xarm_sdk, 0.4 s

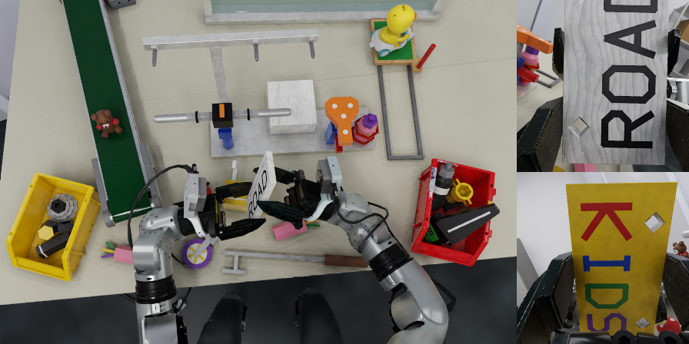R 303 6 176, 16 86 49, 90 8 -42, 62. L 284 14 139, 18 -96 19, -90 -9 42, 65. Camera 138 14 821, 28 0 -96, -2 -100 0
right.set_servo_cartesian([303.1, 5.9, 175.8, -40.6, -49.6, -52.0])
right.set_gripper_position(643)
left.set_servo_cartesian([284.4, 14.3, 138.6, 65.7, -62.6, 32.5])
left.set_gripper_position(676)

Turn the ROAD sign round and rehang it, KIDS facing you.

right.set_servo_cartesian([302.1, 5.2, 177.0, -40.2, -49.4, -52.1])
right.set_gripper_position(536)
left.set_servo_cartesian([284.1, 13.5, 137.6, 65.7, -62.6, 32.6])
left.set_gripper_position(789)
